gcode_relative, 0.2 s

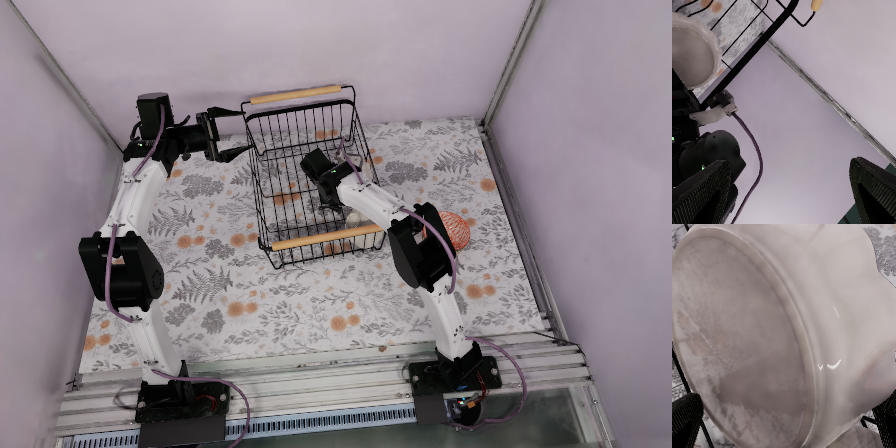R 463 -123 91, 48 -32 -82, -31 -93 19, 93. L 523 127 296, 35 -90 -25, 69 7 72, 70. Camera -128 -38 1000, 48 -3 -87, -9 -100 -2

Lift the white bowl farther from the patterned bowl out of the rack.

T1 G91 G1 X0.2 Y5.0 Z6.1 A2.0 B-0.4 C2.4 S93.6
T2 G91 G1 X0.0 Y0.0 Z0.0 A0.0 B0.0 C0.0 S70.1
